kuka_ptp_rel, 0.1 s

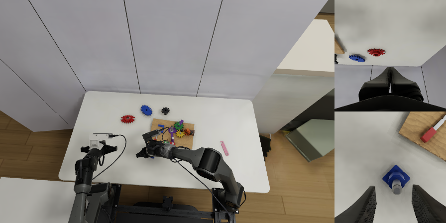R joints 70 121 -84 -17 47 52, 220 95 83, 24 14 -96, 41 -91 -3, 40. L joints 12 43 -24 -8 33 11, 222 324 186, 68 4 -73, -6 100 0, 0. Camera -95 6 1091, 49 0 -87, 3 -100 1

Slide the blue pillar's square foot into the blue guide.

R: PTP_REL {A1 -0.03, A2 0.37, A3 -0.27, A4 0.11, A5 0.25, A6 0.17}
R: GRIP(40.4)
